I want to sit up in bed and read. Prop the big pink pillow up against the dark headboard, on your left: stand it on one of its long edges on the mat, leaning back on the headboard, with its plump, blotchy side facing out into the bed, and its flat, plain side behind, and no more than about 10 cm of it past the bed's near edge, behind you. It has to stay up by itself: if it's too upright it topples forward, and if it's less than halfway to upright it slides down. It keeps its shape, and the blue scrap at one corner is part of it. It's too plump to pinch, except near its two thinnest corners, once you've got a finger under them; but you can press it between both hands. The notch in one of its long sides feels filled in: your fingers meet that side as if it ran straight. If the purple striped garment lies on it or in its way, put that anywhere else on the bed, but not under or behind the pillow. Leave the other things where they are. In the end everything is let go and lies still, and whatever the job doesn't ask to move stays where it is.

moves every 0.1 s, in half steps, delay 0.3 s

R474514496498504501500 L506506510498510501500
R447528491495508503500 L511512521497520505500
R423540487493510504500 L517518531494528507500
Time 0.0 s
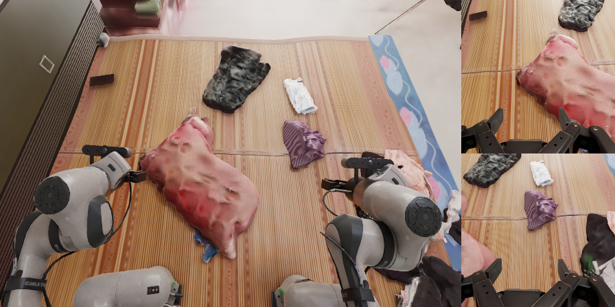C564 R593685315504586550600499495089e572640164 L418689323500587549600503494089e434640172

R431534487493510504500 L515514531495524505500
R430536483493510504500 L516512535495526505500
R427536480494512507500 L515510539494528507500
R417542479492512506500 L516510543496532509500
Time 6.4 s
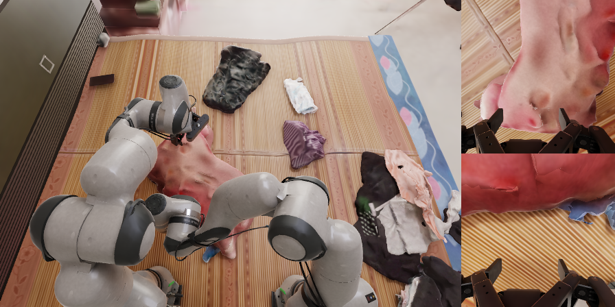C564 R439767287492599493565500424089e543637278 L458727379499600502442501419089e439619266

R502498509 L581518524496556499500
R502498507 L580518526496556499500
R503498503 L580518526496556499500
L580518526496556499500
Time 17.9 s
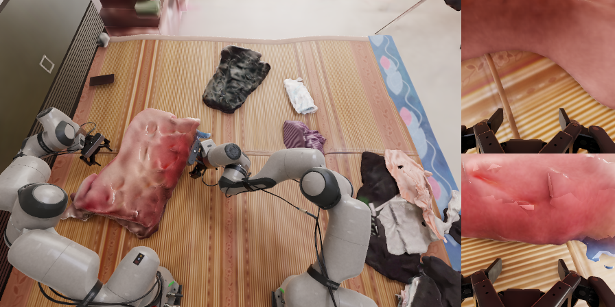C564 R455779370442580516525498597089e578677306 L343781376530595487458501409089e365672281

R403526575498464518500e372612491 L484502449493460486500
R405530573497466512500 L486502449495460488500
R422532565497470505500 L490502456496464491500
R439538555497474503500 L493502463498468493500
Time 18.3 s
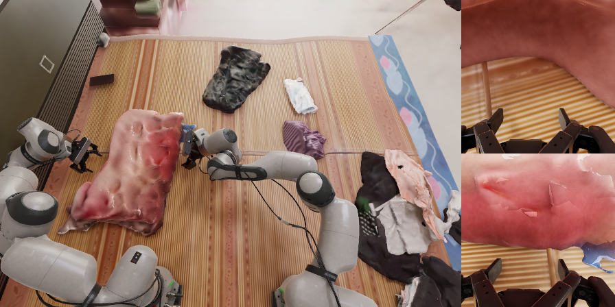C564 R443776379432573504506499600089e574695308 L334781368537592492476501403089e361672275

R480550538495484503500 L491500479499476496500e501474486
R516560527496492501500 L488496491499484498500e504482499
R533566485494500500500e519502505 L492494498498492501500
R541568451494502500500e567476519 L493492504
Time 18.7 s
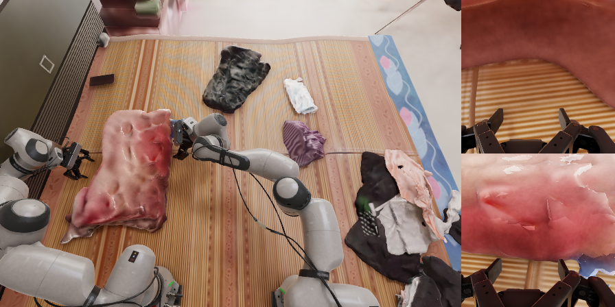C564 R430772388430571494490498599089e556701306 L329782361542591496490500400089e358672269

R542568424495504497500 L497492505500500502500
R545568420494500492500 L497492503
R542566407490498491500 L498492501
R536560406488500491500 L498494500
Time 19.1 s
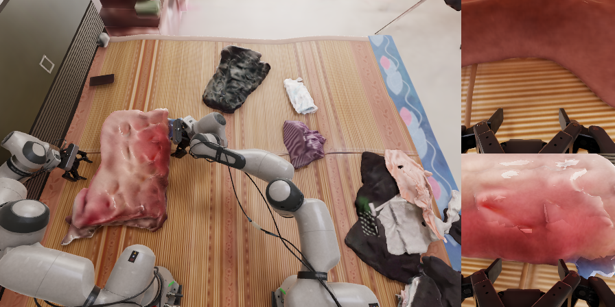C564 R428772389427568496491496600089e553702305 L327782360543590497494500400089e358672269

R529556410487500493500e543462509 L499494498498502500500
R525550418490500491500e532464506 L500494498
R522546427492500492500 L500494498
R521538441494500492500 L500492498
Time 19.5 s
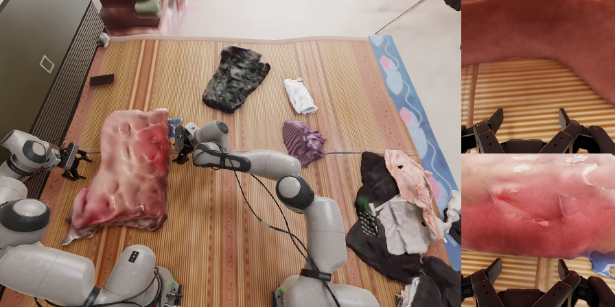C564 R431775382427569497492496600089e561697307 L327782361542591497493500400089e358673270

R521526456493500494500 L500494498
R519520464495500497500 L499494496500502500500
R520516470 L499498496
R519516474e510474500
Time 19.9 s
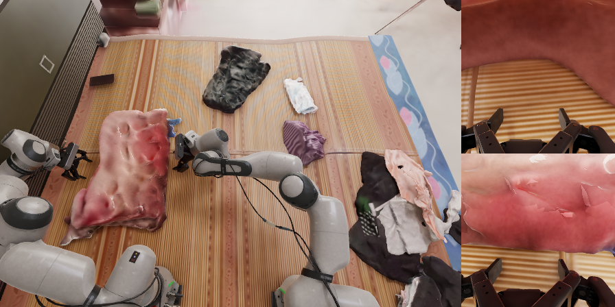C564 R431779373428570496492498600089e564693307 L327782361543590497492500400089e359672271

R519516480497502495500e506474500
R519514488497502495500
R519512497
R518512500
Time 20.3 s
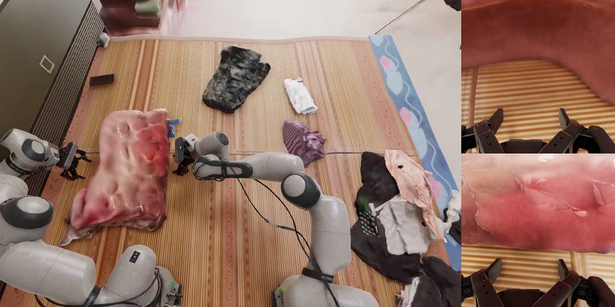C564 R431780368428569495493500600089e566692307 L326781361542591496492500400089e359672271

R518512500
R516512500
R514510501
R508506500
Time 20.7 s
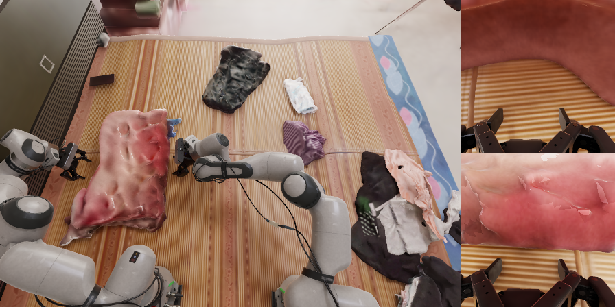C564 R432780367428570495493500600089e566690307 L326781361542591496492500400089e359672271

R504502499
hold
hold
hold
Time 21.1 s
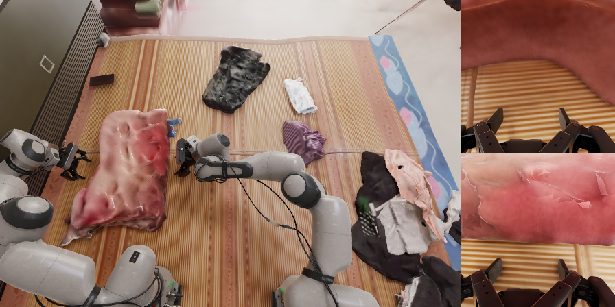C564 R434781368429571495493501600089e566690307 L327781360542590496491499400089e359672271

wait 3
L501500504
Le516484518
Le533470539
L496502501e551460560
L495496503498502508500e564456572
L497490505498504508500e571460578
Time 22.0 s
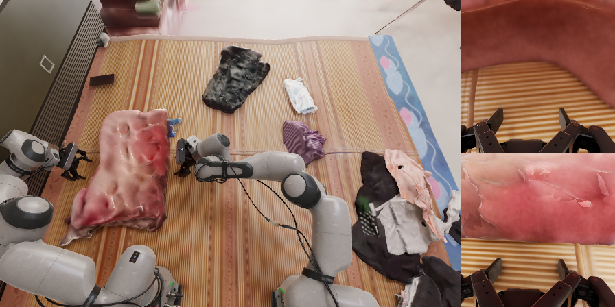C564 R434781367430571495493501600089e566689307 L327781360544590497492501400089e360671272

L497490505499502506500
L494494500
L495502497
L494506490
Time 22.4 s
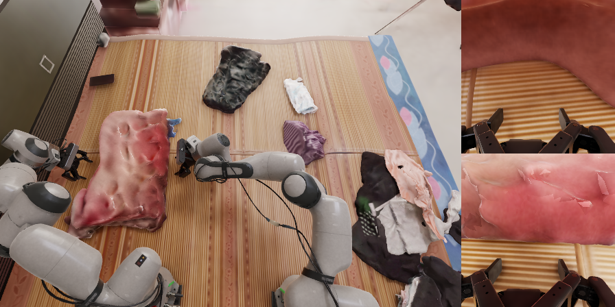C564 R434781367430571495493501600089e566689307 L327781361543590496491499400089e367667280

L498508493
L504504501
L506502508
L506500510
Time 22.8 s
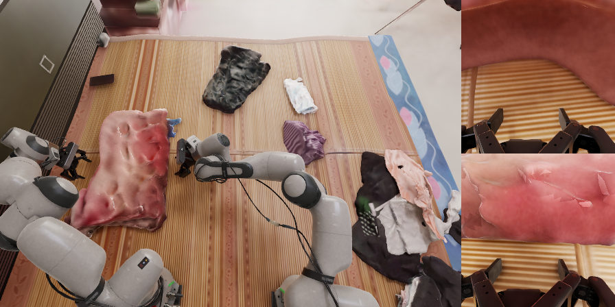C564 R434781367430571495493501600089e566689307 L326781360542591495491499400089e371665284

L504500507
L502500507
L501500504
hold
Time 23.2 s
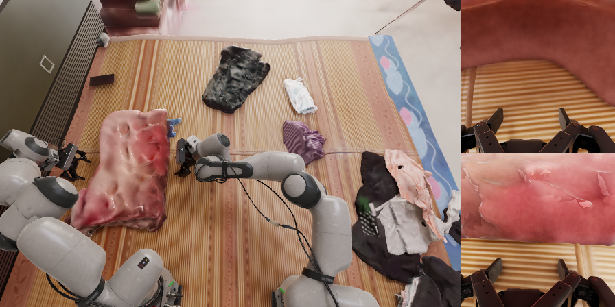C564 R434781367430571495493501600089e566689307 L327781360543590496491500400089e370665284

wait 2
R484498490500508500500 L518502511500508500500
R470496478500516500500 L538504520500516500500
R458498477500516498500 L552506515500516502500
R455502483499510496500 L561506505498512501500
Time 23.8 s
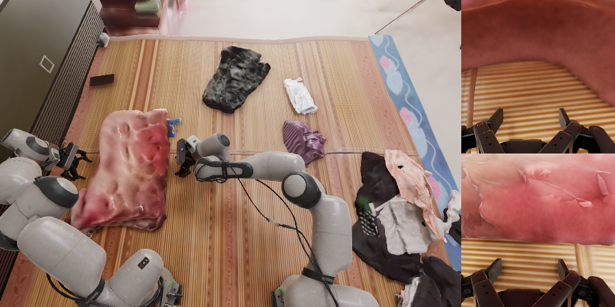C564 R434781367429571495493501600089e566689307 L327781361543590496491500400089e371665284

R453502488500506494500 L570504491496506499500
R441502487498502493500 L583502482495504497500
R437500488 L587494481495502497500
R435500488 L594488480493502496500
